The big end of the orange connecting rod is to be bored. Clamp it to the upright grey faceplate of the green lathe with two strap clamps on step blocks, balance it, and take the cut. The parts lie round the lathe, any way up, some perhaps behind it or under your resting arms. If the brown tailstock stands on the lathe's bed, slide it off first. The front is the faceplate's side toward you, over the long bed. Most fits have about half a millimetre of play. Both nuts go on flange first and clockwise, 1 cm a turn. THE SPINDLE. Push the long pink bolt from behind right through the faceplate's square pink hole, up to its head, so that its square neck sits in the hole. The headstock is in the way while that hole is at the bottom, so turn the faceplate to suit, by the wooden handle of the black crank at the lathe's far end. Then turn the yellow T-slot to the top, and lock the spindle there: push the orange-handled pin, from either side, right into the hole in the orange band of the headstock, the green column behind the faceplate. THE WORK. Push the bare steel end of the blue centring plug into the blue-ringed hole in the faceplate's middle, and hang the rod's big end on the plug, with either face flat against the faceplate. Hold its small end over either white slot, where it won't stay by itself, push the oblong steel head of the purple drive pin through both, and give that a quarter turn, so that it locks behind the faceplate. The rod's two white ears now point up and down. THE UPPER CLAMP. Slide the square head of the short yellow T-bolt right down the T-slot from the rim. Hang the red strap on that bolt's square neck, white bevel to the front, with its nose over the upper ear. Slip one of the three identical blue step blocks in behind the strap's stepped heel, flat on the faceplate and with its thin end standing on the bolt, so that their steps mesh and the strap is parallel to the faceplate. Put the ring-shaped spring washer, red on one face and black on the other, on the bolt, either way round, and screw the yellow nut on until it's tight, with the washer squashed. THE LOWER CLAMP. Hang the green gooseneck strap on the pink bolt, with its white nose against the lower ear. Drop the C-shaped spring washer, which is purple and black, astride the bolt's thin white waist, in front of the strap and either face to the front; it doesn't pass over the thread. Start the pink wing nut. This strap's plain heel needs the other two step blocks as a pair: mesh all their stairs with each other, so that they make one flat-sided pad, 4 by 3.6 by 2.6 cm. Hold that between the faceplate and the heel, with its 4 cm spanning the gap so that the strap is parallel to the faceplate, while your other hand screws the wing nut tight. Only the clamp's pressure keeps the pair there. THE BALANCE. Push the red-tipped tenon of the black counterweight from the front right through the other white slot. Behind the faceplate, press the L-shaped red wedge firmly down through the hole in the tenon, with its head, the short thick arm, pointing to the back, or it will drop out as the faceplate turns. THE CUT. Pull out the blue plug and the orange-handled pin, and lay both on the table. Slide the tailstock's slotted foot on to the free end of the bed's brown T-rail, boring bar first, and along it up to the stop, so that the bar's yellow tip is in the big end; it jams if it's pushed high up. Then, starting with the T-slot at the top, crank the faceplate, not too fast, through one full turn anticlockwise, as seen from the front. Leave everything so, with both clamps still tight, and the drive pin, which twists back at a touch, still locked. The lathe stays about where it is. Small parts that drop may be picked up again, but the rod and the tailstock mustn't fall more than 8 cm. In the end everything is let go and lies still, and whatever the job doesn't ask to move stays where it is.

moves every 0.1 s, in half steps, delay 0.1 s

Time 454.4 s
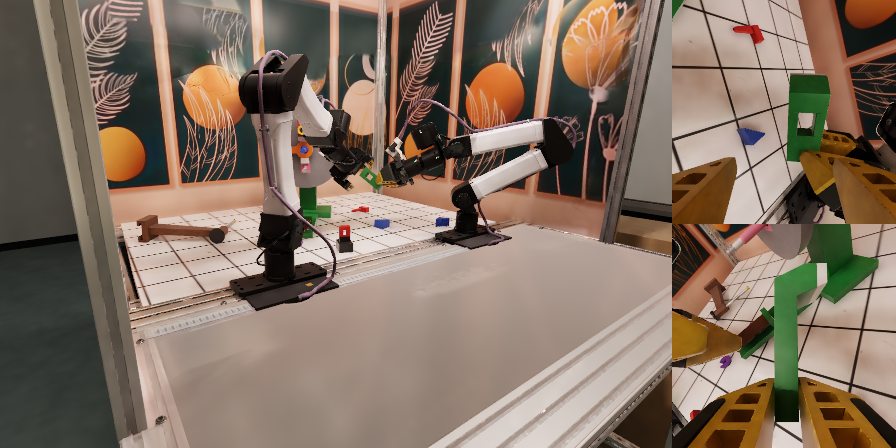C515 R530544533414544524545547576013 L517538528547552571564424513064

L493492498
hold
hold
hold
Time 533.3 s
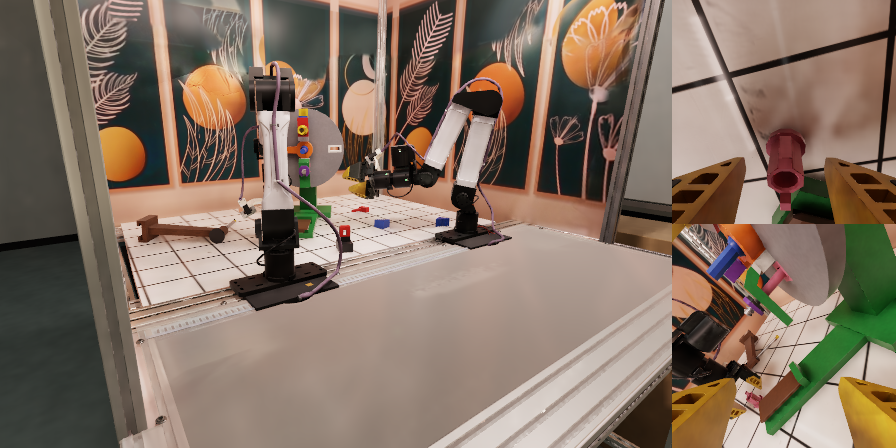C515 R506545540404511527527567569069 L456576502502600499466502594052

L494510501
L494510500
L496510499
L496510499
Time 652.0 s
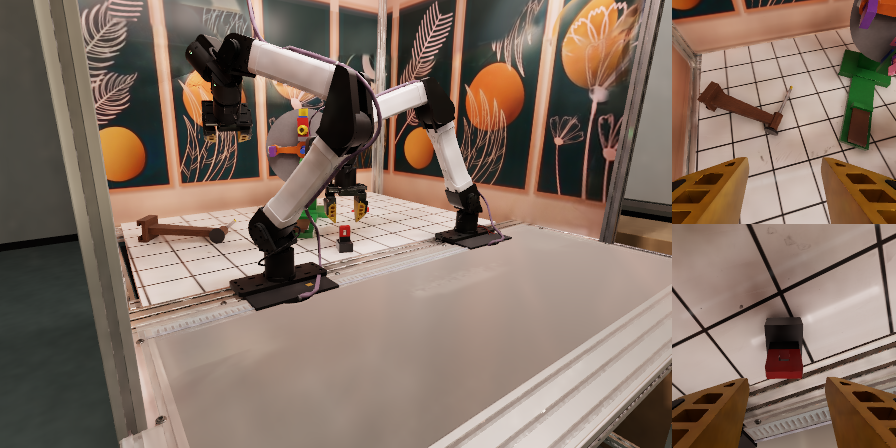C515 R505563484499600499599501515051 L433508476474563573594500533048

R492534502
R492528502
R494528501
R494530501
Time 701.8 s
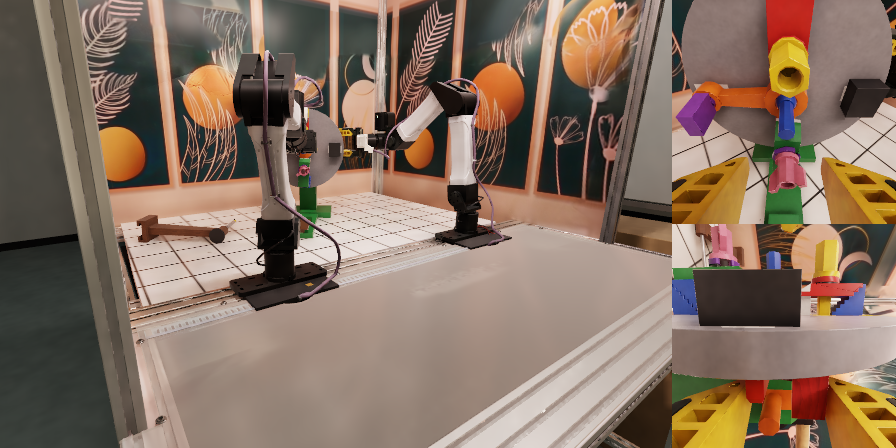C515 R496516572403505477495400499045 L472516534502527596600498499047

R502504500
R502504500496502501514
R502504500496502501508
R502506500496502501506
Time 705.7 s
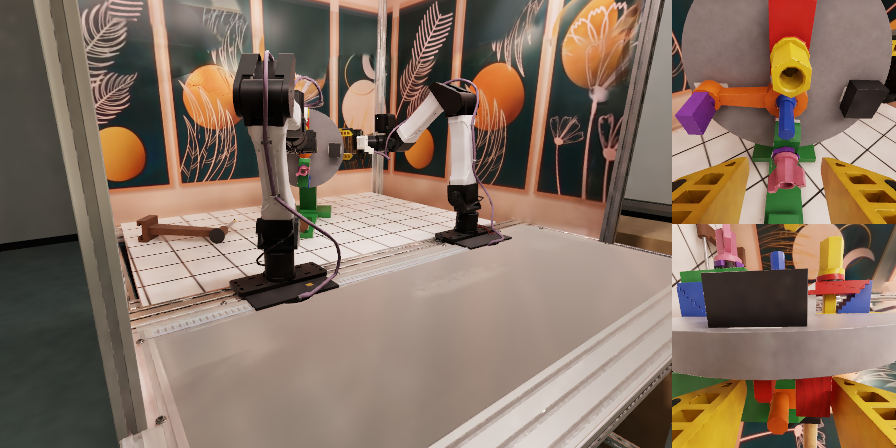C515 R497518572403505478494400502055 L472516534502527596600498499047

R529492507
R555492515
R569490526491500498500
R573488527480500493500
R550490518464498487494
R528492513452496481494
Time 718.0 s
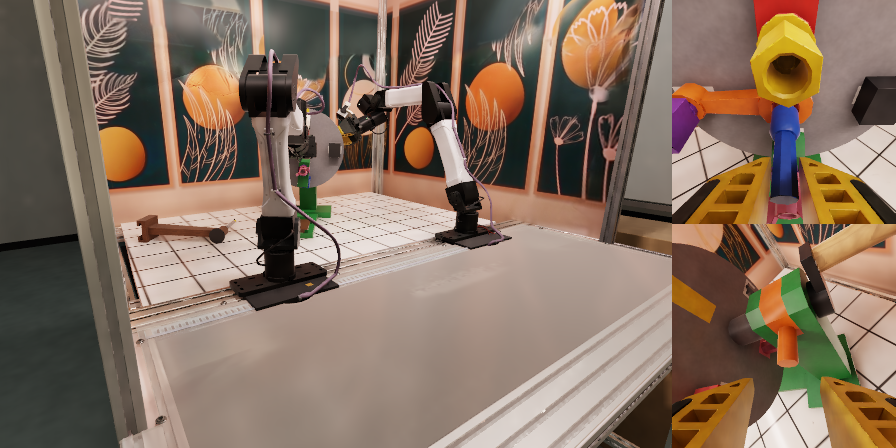C515 R497514590413542474500553585044 L473521541501526596600502499016

L503498464
L503500464
L505504462
L505506462
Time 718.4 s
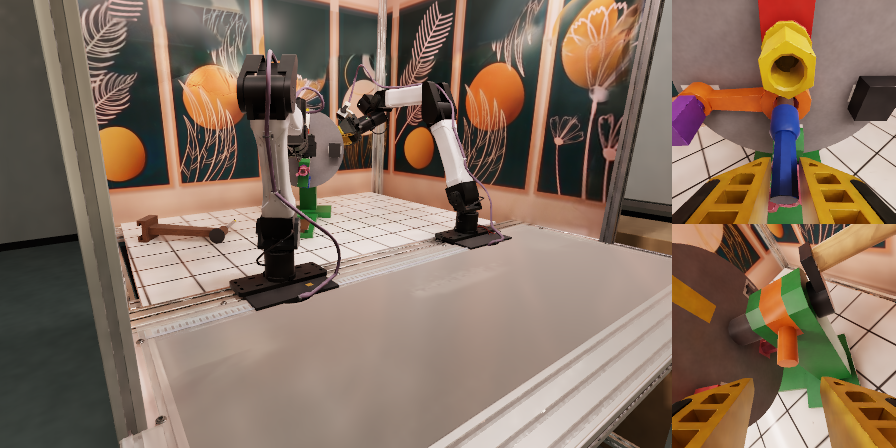C515 R497514590413542474500553585044 L473520538501525597600502499016

L505506462
L504506468
L504508474
L503508479
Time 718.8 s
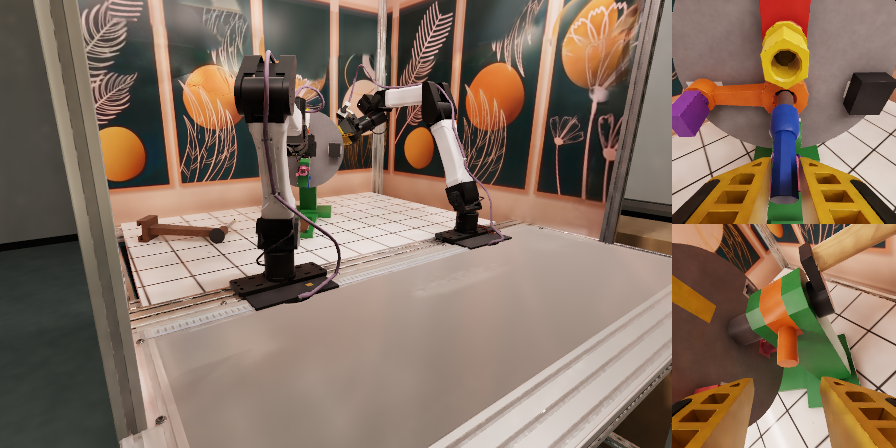C515 R497514590413542474500553585044 L473519535501525597600502498016

L503510481
L503508481
L503508481
L502506485
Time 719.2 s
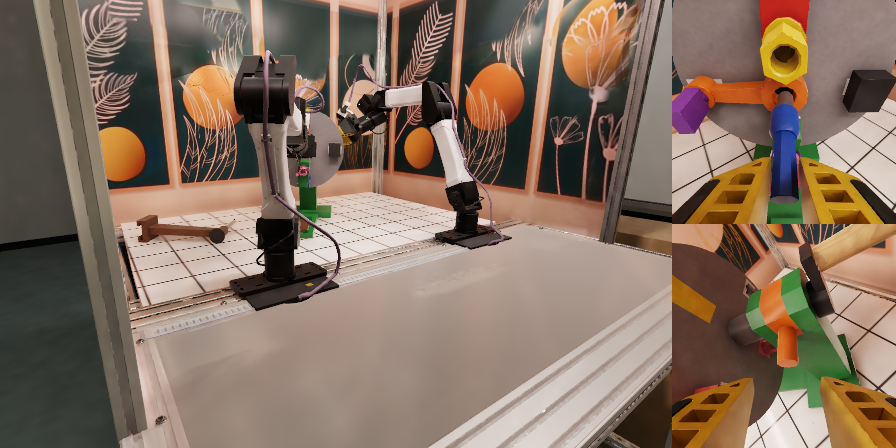C515 R497514590413542474500553585044 L473520535501526597600502498016

L502502491
L499504496
hold
hold
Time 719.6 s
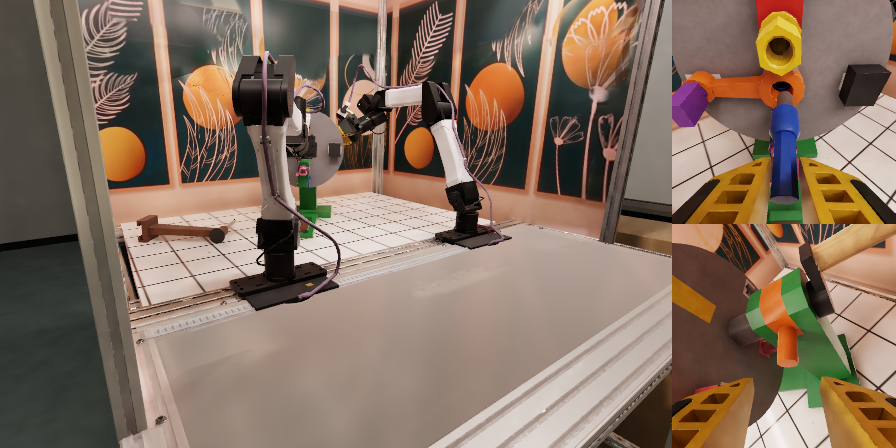C515 R497514590413542474500553585044 L474520533502527596600502497016

hold
L498496500
L498496500
L498496500
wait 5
L514498476498498499490
L533500450495496497490
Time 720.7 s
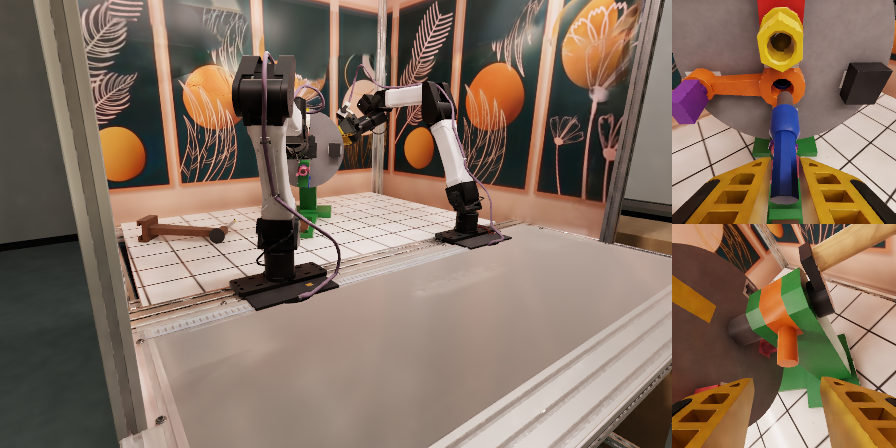C515 R497514590413542474500553585044 L474520533501527596600501498016

L532502455495496497490
L542514464489494497490
L547530475483488498490
L567540472477488498490
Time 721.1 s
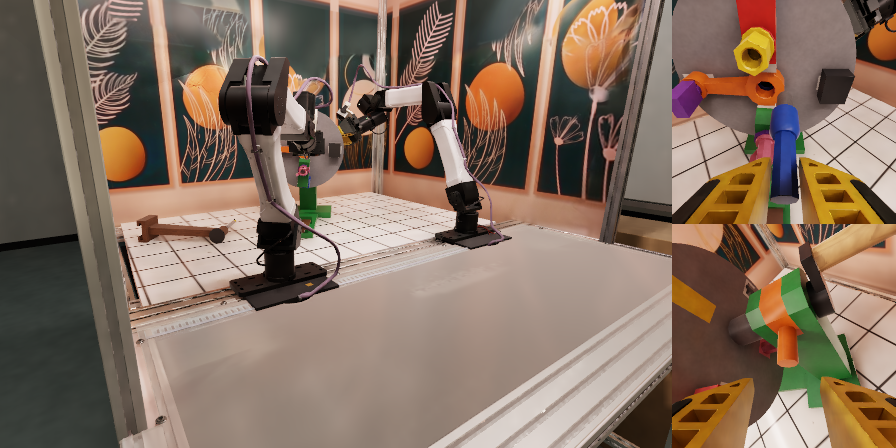C515 R497514590413542474500553585044 L481518526502527596600499498016

L550528479483488498490
L540526494488484501490
L542526510492484502490
L558532518495486503490
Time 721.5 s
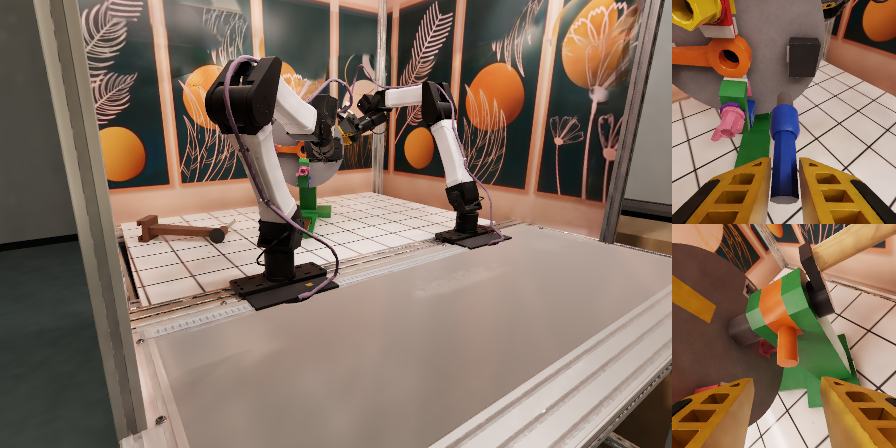C515 R497514590413542474500553585044 L492523522501534594600499499016

L550524516496490501490
L537524530502490500490
L532522545505488497490
L544532557507490496490
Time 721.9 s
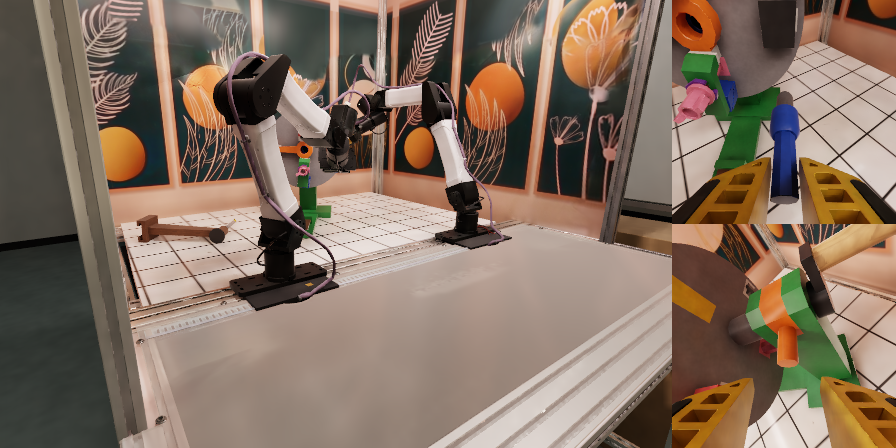C515 R497514590413542474500553585044 L500532522498540592600502501016

L543522547507496496490
L536520551509496494490
L528520559513494493490
L526526560511494493490
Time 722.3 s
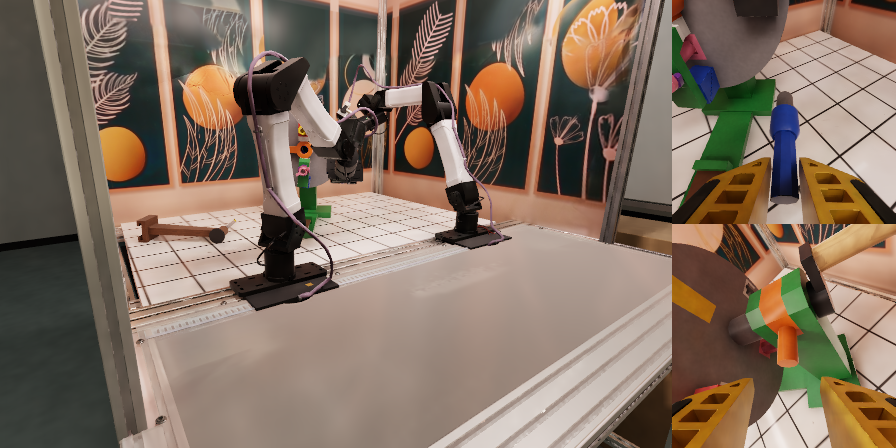C515 R497514590413542474500553585044 L505540527497542591600503502016

L521542559509494494490
L519544559509496494490
L515526552511496493490
L512528548509496494490
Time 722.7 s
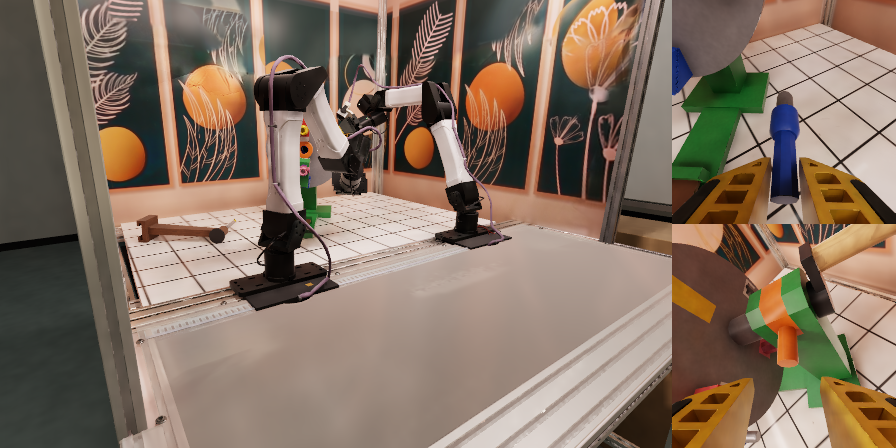C515 R497514590413542474500553585044 L508551533496543590600503503016

L508524547510496491490
L504536548508496492490
L501548545507498494490
L502544539505498495490
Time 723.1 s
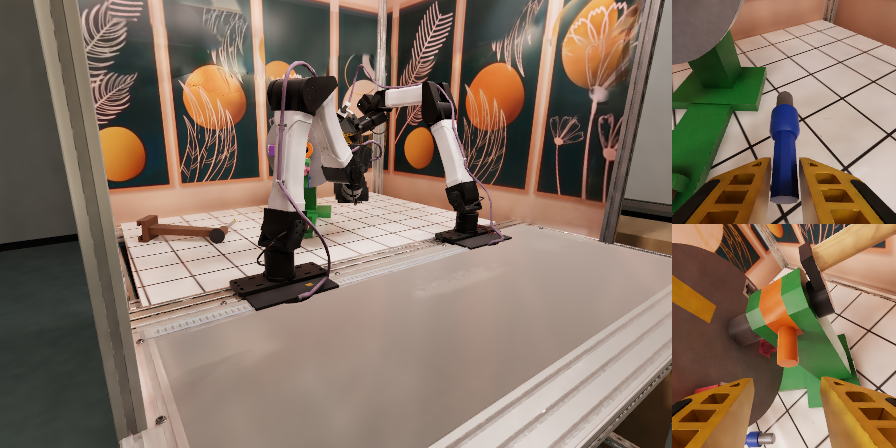C515 R497514590413542474500553585044 L509558537495542591600502505016

L505536534507500494490
L507530527507500494490
L506528523507500494490
L503530520505500495490
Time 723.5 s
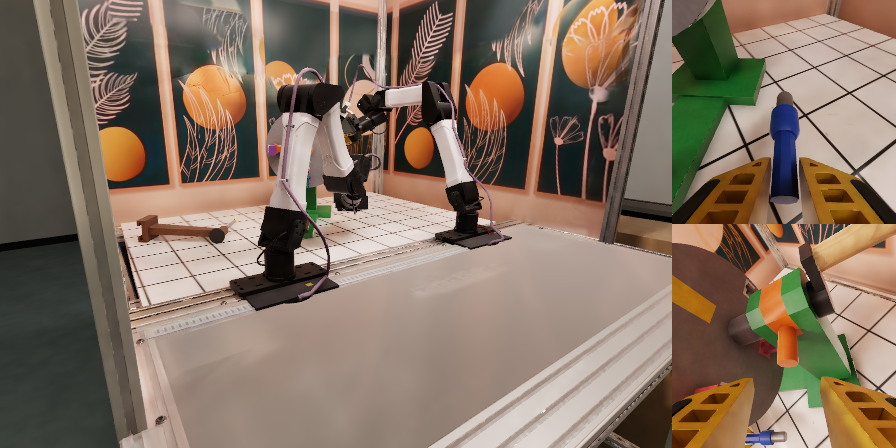C515 R497514590413542474500553585044 L509563539495541591600501505016

L502530516
L500532515
L499534511
L498536509
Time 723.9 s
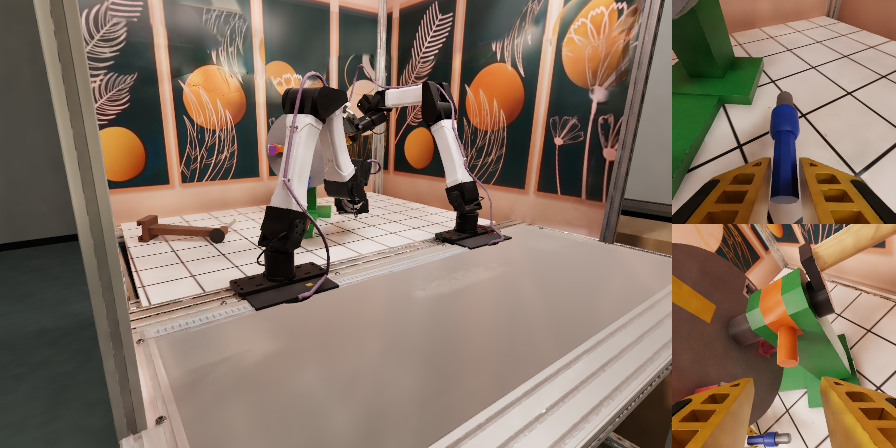C515 R497514590413542474500553585044 L510565540495540592600500506016

L496538509
L496536507
L495532505
L495526505
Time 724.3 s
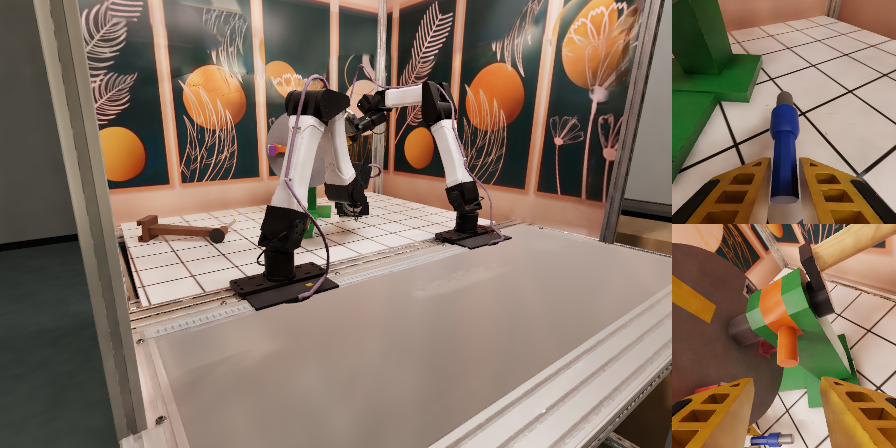C515 R497514590413542474500553585044 L510567541495539592600499506016

L493526504
L493526504
L494524501
L498516500
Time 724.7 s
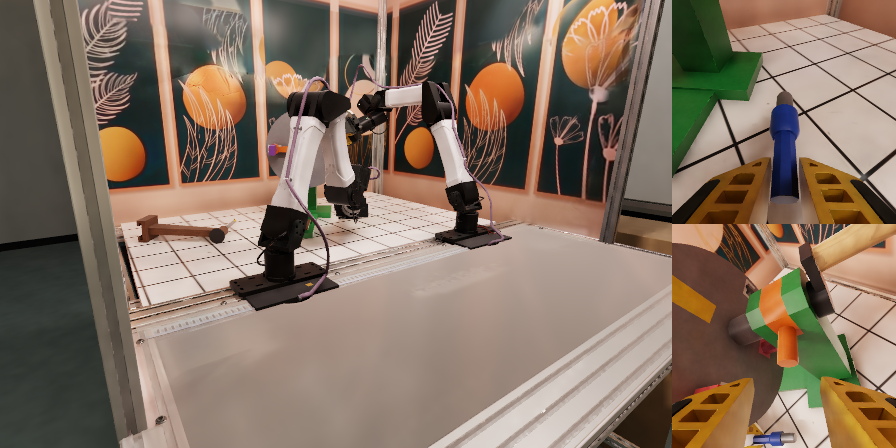C515 R497514590413542474500553585044 L509570541495540592600499506016

L502506500
hold
hold
hold
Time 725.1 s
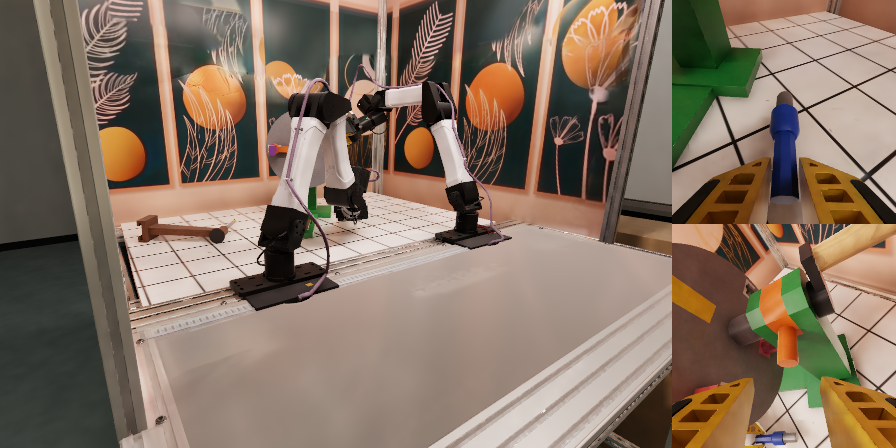C515 R497514590413542474500553585044 L509570541496539592600498505016

hold
L498510499
L498518499
L498522500
L498518500
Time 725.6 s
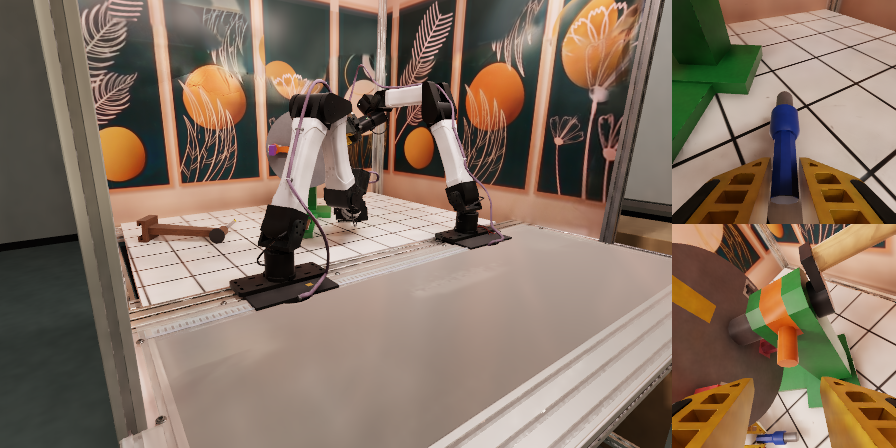C515 R497514590413542474500553585044 L509572541495540592600499505016

L499512502
L499508502
L499508504
L499508502
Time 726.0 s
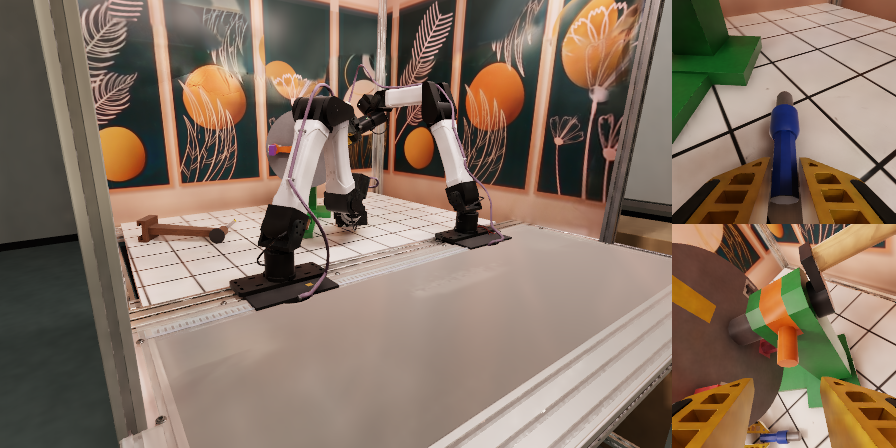C515 R497514590413542474500553585044 L509575541495540591600499505016

L500504502
hold
hold
hold
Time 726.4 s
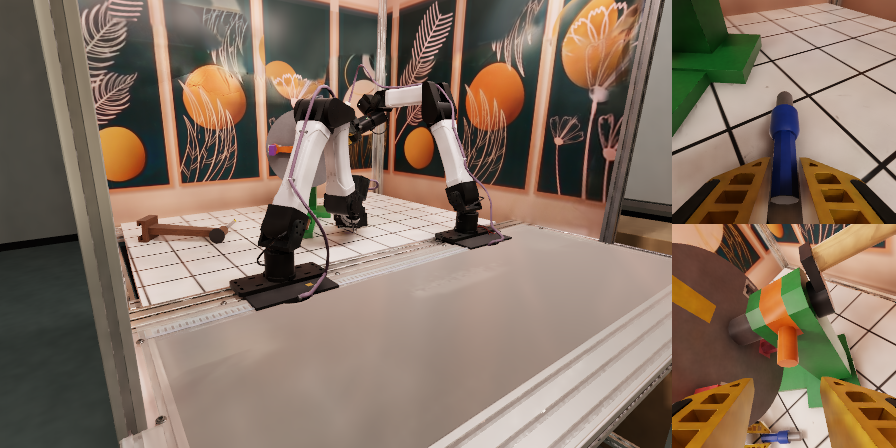C515 R497514590413542474500553585044 L509576541496540592600499505016

R493502498
R489504497
R483506496
R479506497
R474506496
